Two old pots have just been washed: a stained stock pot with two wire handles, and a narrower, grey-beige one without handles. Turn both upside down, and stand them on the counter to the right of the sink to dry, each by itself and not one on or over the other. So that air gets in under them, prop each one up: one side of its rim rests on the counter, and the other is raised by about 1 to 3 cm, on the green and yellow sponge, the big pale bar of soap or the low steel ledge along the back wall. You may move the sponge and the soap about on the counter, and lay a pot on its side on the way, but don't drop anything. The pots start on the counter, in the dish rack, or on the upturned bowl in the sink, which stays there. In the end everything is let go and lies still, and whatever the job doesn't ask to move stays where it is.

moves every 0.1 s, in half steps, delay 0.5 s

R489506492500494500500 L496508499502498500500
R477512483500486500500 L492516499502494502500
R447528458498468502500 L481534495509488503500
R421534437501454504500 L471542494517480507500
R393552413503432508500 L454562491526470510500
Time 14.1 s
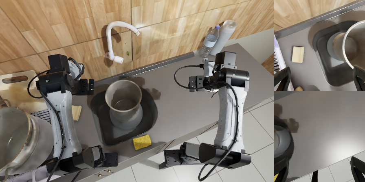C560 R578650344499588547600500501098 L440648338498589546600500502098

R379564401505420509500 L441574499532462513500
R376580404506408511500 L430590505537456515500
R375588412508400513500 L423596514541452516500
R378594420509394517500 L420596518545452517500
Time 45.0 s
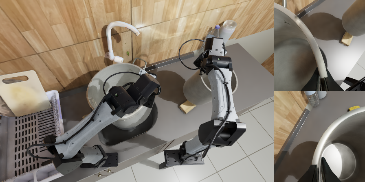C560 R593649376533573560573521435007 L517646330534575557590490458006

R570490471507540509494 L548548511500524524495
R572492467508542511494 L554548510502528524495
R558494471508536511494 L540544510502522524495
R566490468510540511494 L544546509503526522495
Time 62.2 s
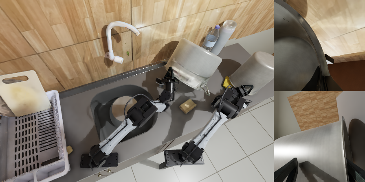C560 R688705376592486536503596529070 L556678394505455589422443476005

R504516497497502505500 L505520503495500505496
R502520500495500505500 L505518503495500505496
R502518500495500505500 L505518503497500505496
R502518500495500505500 L505518503497500505496
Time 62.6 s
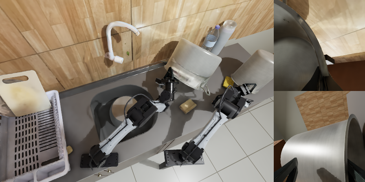C560 R688698375592478534509593534070 L555679394505456590422442476005

R500518500495500505500 L505516503497500505496
R500518502495500505500 L505514503
R500516502 L505510503
R500514502 L505504503
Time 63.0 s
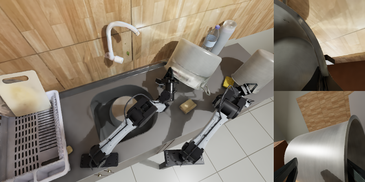C560 R688697374592478532510593535070 L555679394505456590422442476005

R500512500 L505500503
R498508500 L505498503
R498506500 L503496504
R498504500 L502496502
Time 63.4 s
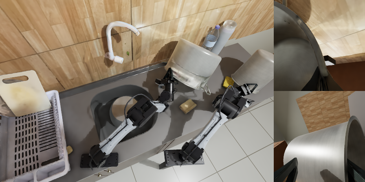C560 R689698374592478532510593534070 L555681394505457590423441476006

L504496501
L504496501
L502496502
hold
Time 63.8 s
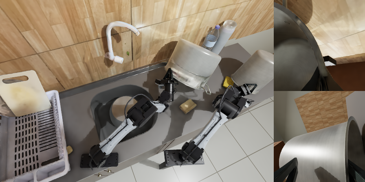C560 R689699374593480532509594533070 L555682395506457590423440476006

hold
hold
R496500503498498498505 L502498500498500502514
R494500503494494499505
R487500508486488500515 L500492498502502498515
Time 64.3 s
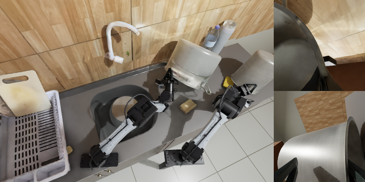C560 R689699374593481532508594533070 L556682395506457590423440477006

R482498513480482501513 L488446486514504474505
R480490515474478500516 L486400472523506468516
R478478518473476498510 L488380459528506469514
R478478518475476498507 L489378445528506482517
R476492518474476500500 L492368434526506486510
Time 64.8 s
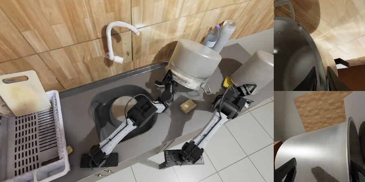C560 R688701374593482533507595531077 L558692397510468594436425482020

R476506518474476504500 L489362429527506490515
R478516516473478508500 L489350429529504489511
R480520513476480512500 L489342427533506491516
R479526511476482514500 L496338424535510493510
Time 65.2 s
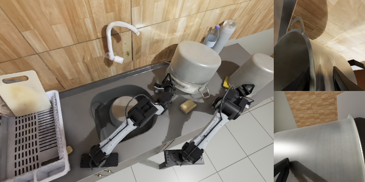C560 R685703374590490543502598519097 L559701396515476596446417488039

R481526511480484513500 L502338421535514493515
R485530508482488513500 L508340424535516493510
R489526508485490510500 L519344428536522486515
R491524507487492508500 L526346435536524484510
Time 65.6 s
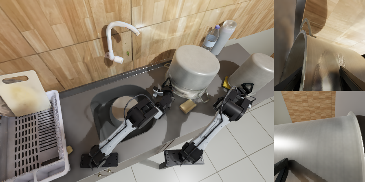C560 R683702374586496551499600509098 L558705388521486597464407495059

R493522507489494508500 L533356438534528483514
R493522507489494506500 L536360442532528483509
R493520507491494505500 L530370447530528483508
R493520507491496505500 L527376451529526481500
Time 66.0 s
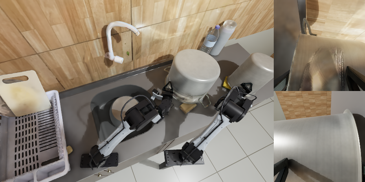C560 R681703375583502555495600504098 L558706379529493595483401498079

R495518505493496505500 L518386459527522478500
R496512503494498503500 L511392466525518476500
L506398471522514474500
R500496500 L504408473520512475500
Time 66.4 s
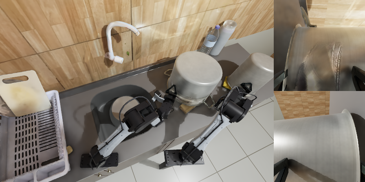C560 R681704375583504556494600502098 L563706371543497590496400499096

R502492500 L500416476516510473500
R502490500 L498426476512510474500
R502490500 L494434477510508474500
R502490500 L495442479507506477500
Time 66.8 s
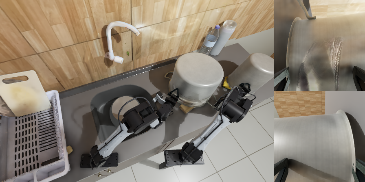C560 R680707375582509557491600498099 L565708366553501585503400499098

R504490499 L493448481505504479500
R504490499 L493456483501502480500
R502490500 L494462485499500482500
R502490500 L494468487498500484500
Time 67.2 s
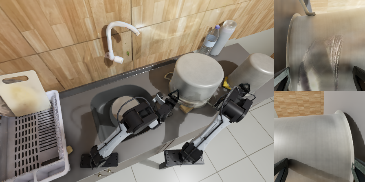C560 R680707375581510557490599497099 L566708363557502582504400499098

R502490500 L494470487500498484500
R502490500 L496470488500498484500
R502490502 L496470490502498484500
R500492502 L496470490502498484500
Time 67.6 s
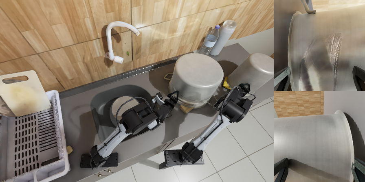C560 R680707375581510557490599497099 L565708362559503581505400501098

R502492502 L496468490502498484500
R502492500 L496470490502498484500
R502492500 L496468490502498484500
R502492502 L497468492502498486500
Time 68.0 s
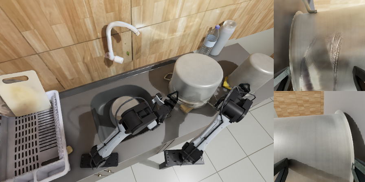C560 R680707375581510557490599497099 L564708361559505581505400502098

R500492502 L499468496504498485500
R502492500 L500468500504498487500
R502492500 L499468504506498489500
R502492500 L499470506506498489500
R500492502 L499470506506498489500
R500492502 L499470506507498491500
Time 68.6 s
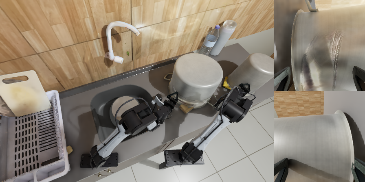C560 R680707375581510557490599497099 L564709359559505581504400504098

R502494500 L499474506505498493500
R502494500 L499480506505498495500
R502494500 L499482506
R500496502 L501486504
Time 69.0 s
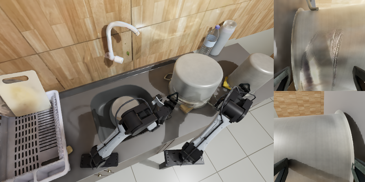C560 R680707375581509557491600497099 L564708359559505580502400505098

L500490502
L502492502
L502494502
L502496502
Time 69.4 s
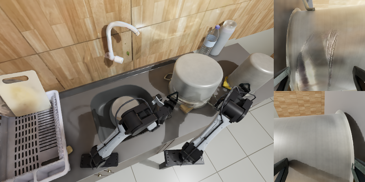C560 R680707375581509557491600498099 L564707359559502581499400503098

hold
hold
hold
hold
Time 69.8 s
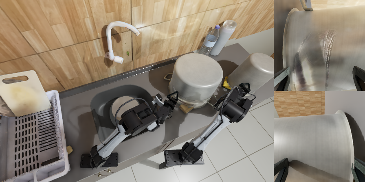C560 R680707375581509557491600498099 L564705359559501581498400502098

hold
R500502498498500502500 L499496496497502505500
R498502498497500505500 L499490494497504507500
R495502497493500509500 L495478483493508517500
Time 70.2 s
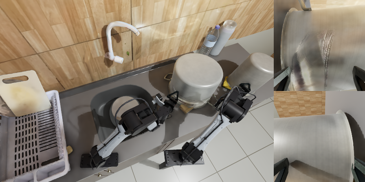C560 R680706375582508557491600498099 L565705359559500581498400502098

R491504495488500516500 L489480471490510526500
R486508490485500521500 L479488459485514537500
R479516485484500525500 L474498451482516541500
R466524475480500527500 L465516443479518548500
R454538467479500532500 L458530438477518550500
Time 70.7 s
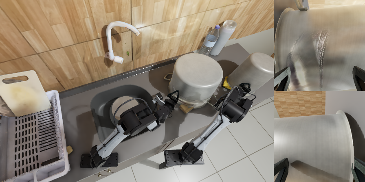C560 R680706375582508557491600498099 L565701359559500581498400501098

R439532457472496529500 L453544432475520550500
R428538452464492526500 L449552429475520548500
R417540446449484522500 L456560438478518542500
R413538447440476517500 L466564449481514537500
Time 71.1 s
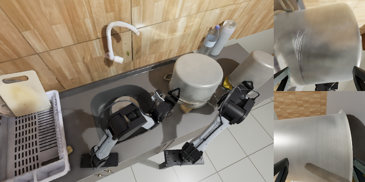C560 R680700375581512557488599496099 L561690355562507578508400503098

R422552455442474515500 L480566465484510529500
R436570463446476516500 L488564476485508523500
R454604477453482521500 L491556481489506518500
R465626483457488525500 L492548485490504514500
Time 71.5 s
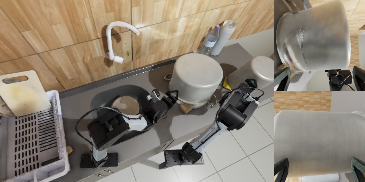C560 R674688369581515557486599494099 L554685347565522573524403508098

R474624486464492526500 L492542487492504511500
R477614485469494525500 L494538487493504509500
R478606487471494523500 L494532489493502507500
R480604487473494522500 L497522494497502505500
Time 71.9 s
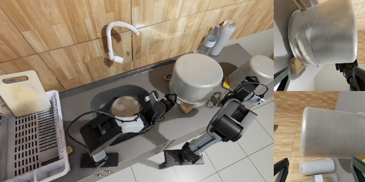C560 R665676364577518561493598481099 L552687343565530569533406510098

R482594489477496522500 L500512498
R489574492482498517500 L502510498
R493554495488500512500 L502508500
R497532494493500507500 L500506500
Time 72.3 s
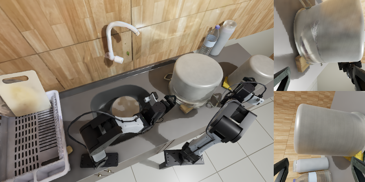C560 R664679364575523562492596474099 L551690342565534568536408512098

R500512498 L500506502
L500506502
R502496500 L500504502
R502496500
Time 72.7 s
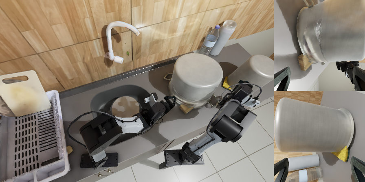C560 R661689363572533561486593466099 L550692341565536567537408513098

R502496500
R502496500
R502496500
R502496502
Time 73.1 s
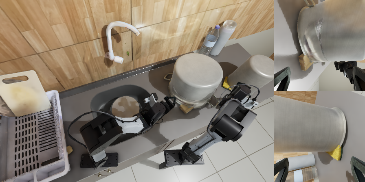C560 R661692362570537561484592463099 L550692341565536567538408513098

R502496502
R502496502
R502496502
hold
hold
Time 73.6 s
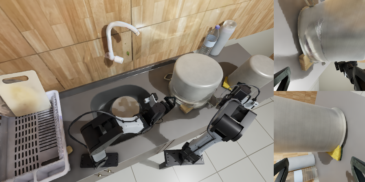C560 R661692362571537560484592463099 L550692341565536567538408513098

hold
hold
hold
hold
hold
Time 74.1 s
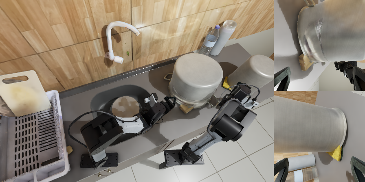C560 R661692362571536561484592464099 L551692341565536567538408513098

hold
hold
hold
hold
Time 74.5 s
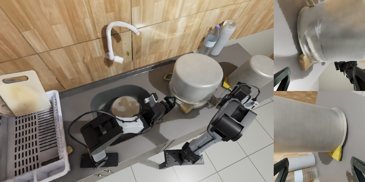C560 R661692362571536561484592464099 L551692341565536567538408513098

done
